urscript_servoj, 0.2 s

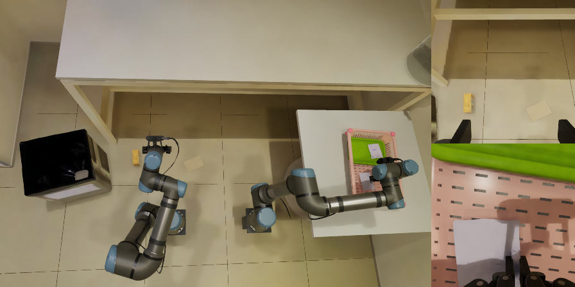R joints 5 -73 59 -76 -91 -89, 185 -873 764, 1 -1 -100, 7 -100 1, 9. L joints 72 -127 111 -102 -80 -16, 376 351 797, 51 1 -86, 1 -100 -1, 88. Camera -122 195 2373, 31 -10 -95, -3 -100 9
servoj([0.0873, -1.2757, 1.0374, -1.3336, -1.5878, -1.5556]) # right
rq_move(230) # right
servoj([1.2606, -2.2114, 1.9311, -1.7786, -1.3931, -0.2742]) # left
rq_move(0) # left

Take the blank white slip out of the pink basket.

servoj([0.1033, -1.3377, 0.9912, -1.2988, -1.5519, -1.5386]) # right
rq_move(255) # right
